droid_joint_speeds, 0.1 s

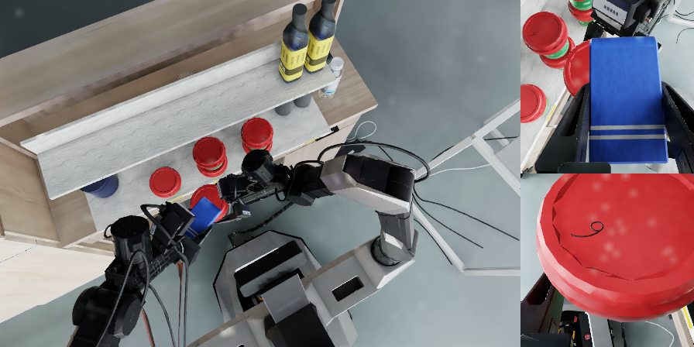R joints 42 110 -54 -30 28 -20, 298 34 288, 20 88 -43, 97 -24 -4, 75. L joints -40 84 -73 27 -16 21, 254 79 418, 31 -70 -64, -92 -40 0, 49. Camera 99 14 1117, 25 -14 -96, -48 -88 0

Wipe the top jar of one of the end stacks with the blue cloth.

[-0.18, -0.03, -0.32, 0.61, 0.48, -0.38, 0.46, -0.22, 0.13, -0.08, -0.08, 0.19, -0.16, 0.69]
